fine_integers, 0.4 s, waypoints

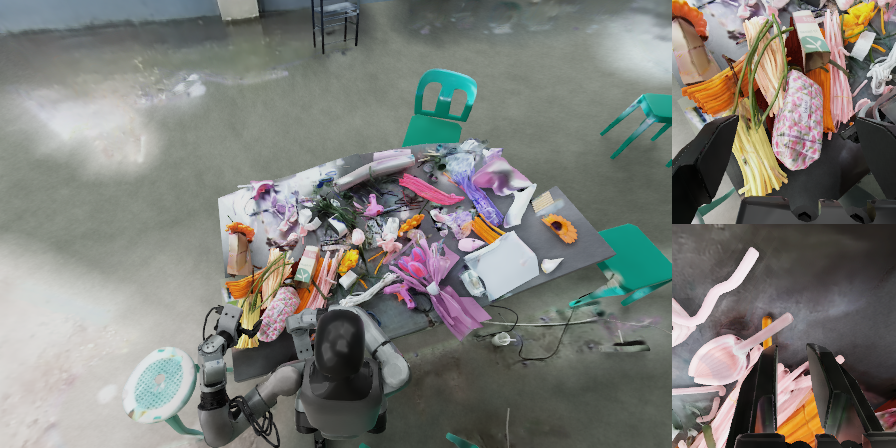R 157 132 38, 3 -11 -99, -27 95 -11, 19. L 152 288 256, 75 -27 -60, -32 -95 3, 82. Camera -109 14 1199, 54 3 -84, 6 -100 0
15708,13243,3830,-4348,30943,-1782,1900,15200,28815,25557,26417,-4160,13034,8179

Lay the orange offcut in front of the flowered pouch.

16358,11752,2252,-4177,31002,-1947,1950,15201,28812,25554,26421,-4169,13031,8180
